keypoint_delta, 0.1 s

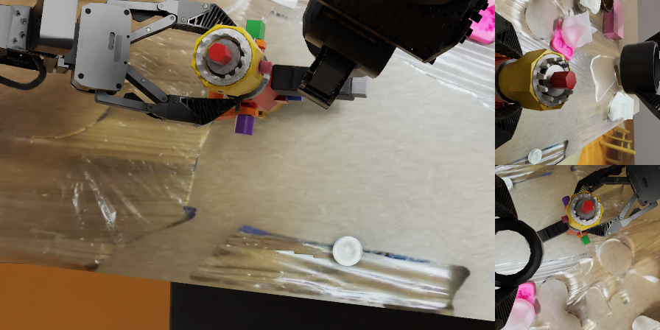R -87 681 172, -22 97 13, 52 0 85, 75. L -210 793 165, 86 51 -8, -10 1 -99, 57. Camera 901, -25 96 9, 97 25 0

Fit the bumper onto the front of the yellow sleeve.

R468488495517500548489500468 L500500500504500540496500459
